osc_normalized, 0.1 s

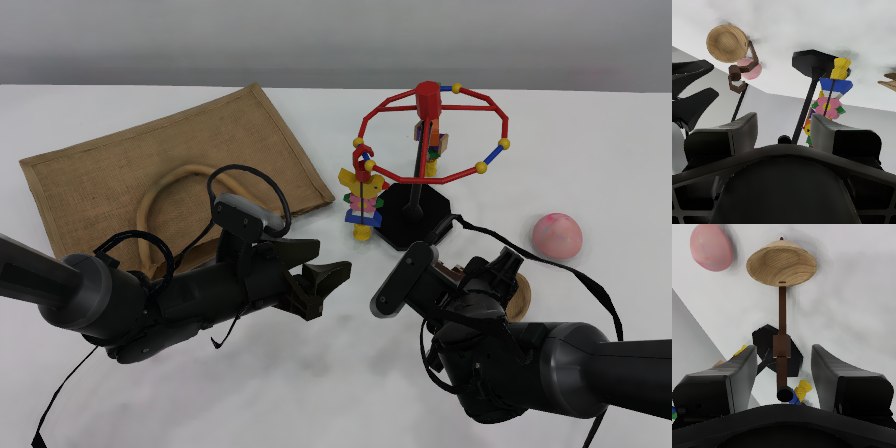R 285 -127 121, 63 -14 -76, -60 53 -60, 44. L 309 35 147, 52 -74 -43, 67 67 -33, 49. Camera 4 1 698, 54 4 -84, 3 -100 -2

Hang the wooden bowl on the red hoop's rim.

[0.001, -0.003, 0.002, 0.000, 0.000, 0.000, 0.10, 0.002, 0.061, 0.014, 0.042, -0.009, 0.044, -0.01]
